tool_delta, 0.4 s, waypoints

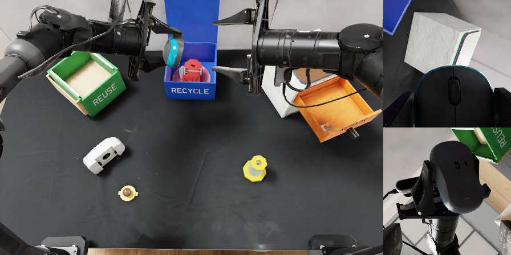R 41 405 368, -86 33 38, -4 71 -71, 75. L -60 465 427, 82 50 29, 32 -81 49, 59. Camera 718, -3 90 44, 100 3 0

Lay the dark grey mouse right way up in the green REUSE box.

R499500499500500500501 L557474460518511554489
